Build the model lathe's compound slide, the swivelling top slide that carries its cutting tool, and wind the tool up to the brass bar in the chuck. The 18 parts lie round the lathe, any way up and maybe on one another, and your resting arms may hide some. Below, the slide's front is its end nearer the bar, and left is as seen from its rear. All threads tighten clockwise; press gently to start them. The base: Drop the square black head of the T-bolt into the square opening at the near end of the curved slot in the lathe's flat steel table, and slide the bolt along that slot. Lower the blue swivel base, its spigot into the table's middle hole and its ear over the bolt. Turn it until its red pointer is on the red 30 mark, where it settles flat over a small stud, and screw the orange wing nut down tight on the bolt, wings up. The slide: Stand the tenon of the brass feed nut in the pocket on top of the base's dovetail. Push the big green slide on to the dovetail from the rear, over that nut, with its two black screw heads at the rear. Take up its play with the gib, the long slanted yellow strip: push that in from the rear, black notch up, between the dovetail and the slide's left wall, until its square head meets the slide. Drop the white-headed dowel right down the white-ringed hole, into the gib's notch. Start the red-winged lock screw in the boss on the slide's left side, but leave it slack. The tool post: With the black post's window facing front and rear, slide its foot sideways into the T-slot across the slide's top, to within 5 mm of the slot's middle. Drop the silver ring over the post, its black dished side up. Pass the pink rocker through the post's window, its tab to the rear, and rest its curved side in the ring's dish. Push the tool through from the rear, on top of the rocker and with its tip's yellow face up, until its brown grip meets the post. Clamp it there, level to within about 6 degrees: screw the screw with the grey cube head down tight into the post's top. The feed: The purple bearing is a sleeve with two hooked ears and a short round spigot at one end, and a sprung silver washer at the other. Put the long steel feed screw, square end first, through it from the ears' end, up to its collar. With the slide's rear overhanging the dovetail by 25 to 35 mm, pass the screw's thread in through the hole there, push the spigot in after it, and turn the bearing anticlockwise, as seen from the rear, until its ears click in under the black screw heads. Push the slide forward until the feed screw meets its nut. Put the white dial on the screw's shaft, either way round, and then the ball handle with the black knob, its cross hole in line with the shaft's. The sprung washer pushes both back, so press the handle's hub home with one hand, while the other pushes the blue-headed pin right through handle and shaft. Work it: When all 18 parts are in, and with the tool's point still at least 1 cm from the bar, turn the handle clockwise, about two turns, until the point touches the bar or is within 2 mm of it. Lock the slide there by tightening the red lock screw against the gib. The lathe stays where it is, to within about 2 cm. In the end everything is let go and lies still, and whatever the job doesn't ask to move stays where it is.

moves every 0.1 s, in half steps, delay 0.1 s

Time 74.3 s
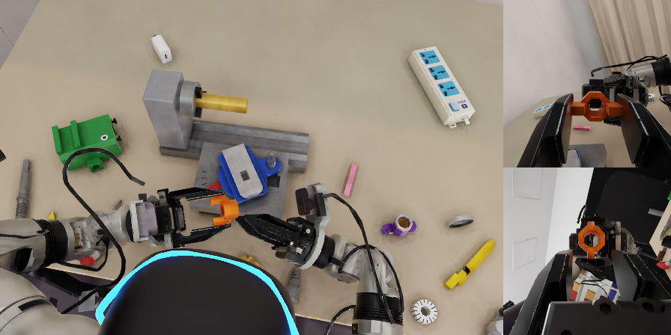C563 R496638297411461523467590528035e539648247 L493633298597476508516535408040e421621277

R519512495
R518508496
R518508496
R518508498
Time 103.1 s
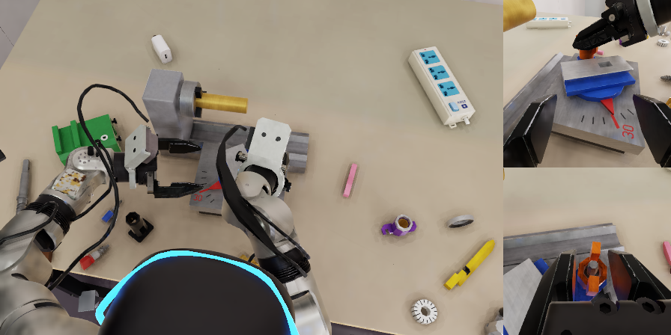C563 R510657336527556578594500467039e516642262 L481655326597522511512499401070e426631278

R498468500500500500490
R500498500499500502478
R501514498498500500486
R501518498
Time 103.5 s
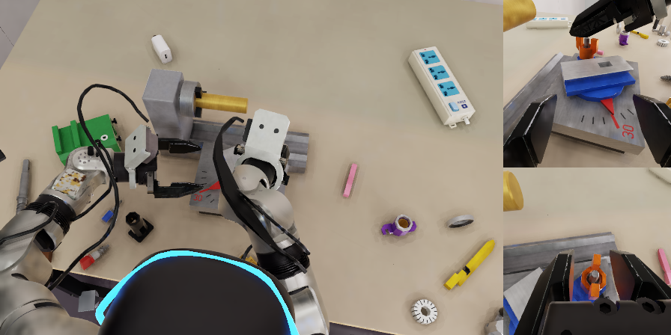C563 R510653336527555579594500467031e516641263 L481655326597522511512499401070e426631278

R504520499
R504522499
R506520499
R506518499
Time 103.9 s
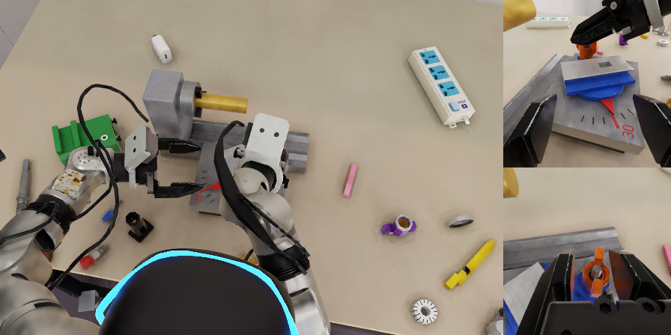C563 R509655336526556579595501468031e516641263 L481655326597522511512499401070e426631278

R506512499
R504506499
R504504499500502498469
R504504499500502498469
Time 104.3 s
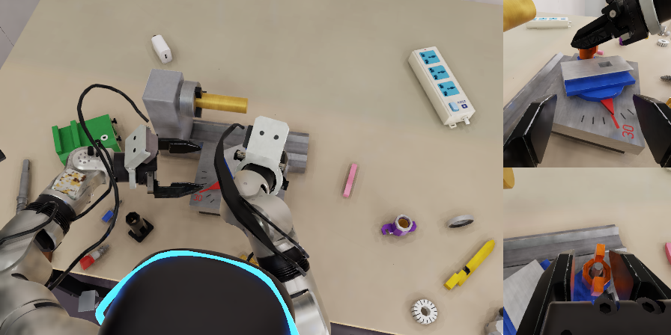C563 R509657336526556579595501468025e516642262 L481655326597522511512499401070e426631278

R504504499500502500482
R500504500500500500493
R500504500500500500493
R500504500500500500493
